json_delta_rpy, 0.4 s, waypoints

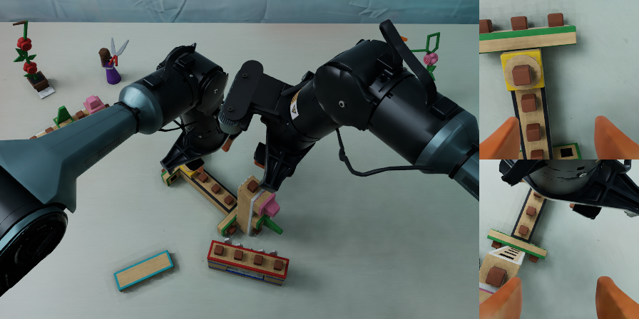R 282 -64 216, 26 25 -93, 91 -40 14, 53. L 334 27 97, 8 -4 -100, 65 -75 9, 53. Camera -11 -3 706, 48 -3 -88, -2 -100 2

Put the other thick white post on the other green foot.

{"right": {"position": {"x": 12.9, "y": 78.8, "z": -120.0}, "rotation": {"roll": -6.3, "pitch": 12.2, "yaw": -20.7}, "grip": 0.54}, "left": {"position": {"x": 74.1, "y": 84.9, "z": 28.9}, "rotation": {"roll": 5.7, "pitch": -5.4, "yaw": -30.0}, "grip": 0.54}}
